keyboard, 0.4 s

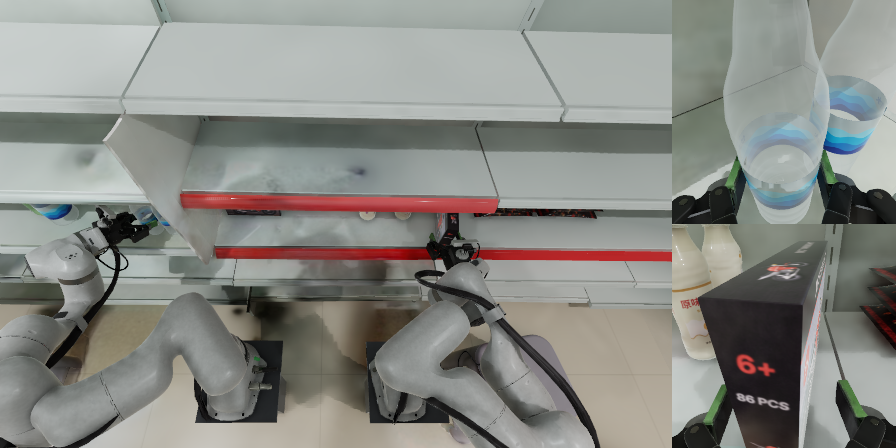R 413 1005 600, -8 20 98, 100 0 8, 86. L -638 983 634, 55 39 74, 81 -3 -59, 57. Camera 1054, 2 84 53, 100 -2 0

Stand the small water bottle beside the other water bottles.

R> r1 s1 i1 x44 L> z28
